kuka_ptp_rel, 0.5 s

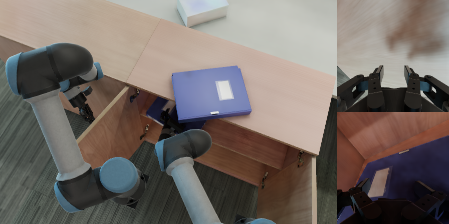R joints -135 17 61 -230 -123 45, 507 249 -344, 91 13 -40, -6 -90 -43, 85. L joints -137 -36 100 -103 -104 96, 232 574 -152, -39 -69 -61, -54 -37 76, 40. Camera -133 15 1213, 37 16 -91, 39 -92 0

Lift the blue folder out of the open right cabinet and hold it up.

R: PTP_REL {A1 -1.04, A2 -0.56, A3 8.32, A4 -20.56, A5 13.37, A6 9.56}
R: GRIP(85.0)
L: GRIP(39.8)
